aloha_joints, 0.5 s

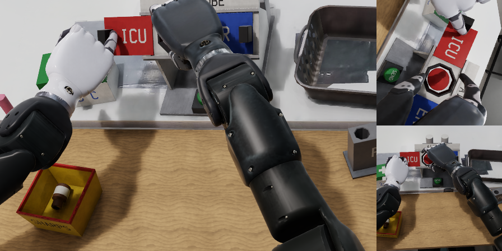R joints -50 0 19 27 -70 -5 10, 593 82 153, 52 48 -71, 57 43 70, 54, tips 8 86 167, 8 155 177, -5 102 119, -25 104 120, -43 106 119. L joints -41 31 -42 -3 110 5 -42, 570 216 127, 68 55 -49, 73 -61 32, 89, tips -18 70 167, -19 172 172, -2 100 118, 18 103 120, 36 106 119. Camera 18 -210 693, 58 31 -76, 22 -95 -22
[-0.724, 0.549, -0.740, -0.058, 1.926, 0.082, -0.729, 0.94, -0.018, 0.070, 0.167, -0.019, 0.172, 0.172, -0.002, 0.100, 0.118, 0.018, 0.103, 0.120, 0.036, 0.106, 0.119, -0.879, -0.003, 0.332, 0.465, -1.215, -0.080, 0.166, 0.58, 0.008, 0.086, 0.167, 0.008, 0.155, 0.177, -0.005, 0.102, 0.119, -0.025, 0.104, 0.120, -0.043, 0.106, 0.119]

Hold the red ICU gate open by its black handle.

[-0.724, 0.549, -0.740, -0.058, 1.926, 0.082, -0.729, 0.98, -0.018, 0.071, 0.167, -0.019, 0.172, 0.172, -0.002, 0.100, 0.118, 0.018, 0.103, 0.120, 0.036, 0.106, 0.119, -0.814, -0.033, 0.336, 0.167, -1.215, -0.025, 0.413, 1.00, 0.009, 0.081, 0.168, 0.008, 0.165, 0.175, -0.005, 0.102, 0.119, -0.025, 0.104, 0.120, -0.043, 0.106, 0.119]
